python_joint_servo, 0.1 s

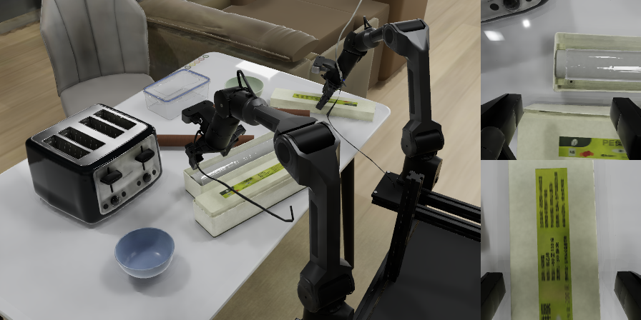R joints -37 113 -76 26 42 -66, 375 -492 37, 37 11 -92, 26 -97 -1, 87. L joints -26 107 -88 6 53 -15, 399 105 160, 41 -13 -90, -32 -95 -1, 71. Camera -233 948 939, 43 -67 -60, -84 -54 0
right.servo_j([-0.651, 1.976, -1.321, 0.460, 0.729, -1.158])
right.gripper.move(0.087)
left.servo_j([-0.453, 1.871, -1.544, 0.096, 0.933, -0.261])
left.gripper.move(0.071)

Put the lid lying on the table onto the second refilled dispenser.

right.servo_j([-0.644, 1.973, -1.318, 0.437, 0.730, -1.147])
right.gripper.move(0.056)
left.servo_j([-0.446, 1.853, -1.560, 0.090, 0.926, -0.251])
left.gripper.move(0.070)
